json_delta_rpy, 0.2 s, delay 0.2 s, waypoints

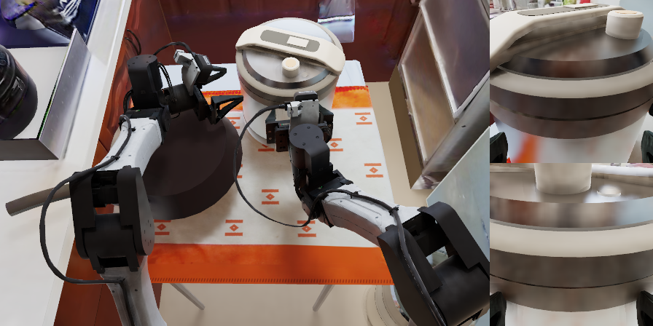R 494 -31 195, 98 9 -17, 9 -100 1, 89. L 547 111 220, 43 -89 -17, -90 -44 2, 88. Camera -1 19 852, 49 7 -87, 2 -100 -7

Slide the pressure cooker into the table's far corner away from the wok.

{"right": {"position": {"x": 13.4, "y": -6.9, "z": 29.8}, "rotation": {"roll": 2.5, "pitch": -4.4, "yaw": -1.4}}, "left": {"position": {"x": 0.4, "y": 0.1, "z": -2.4}, "rotation": {"roll": 0.0, "pitch": 0.1, "yaw": -0.2}}}
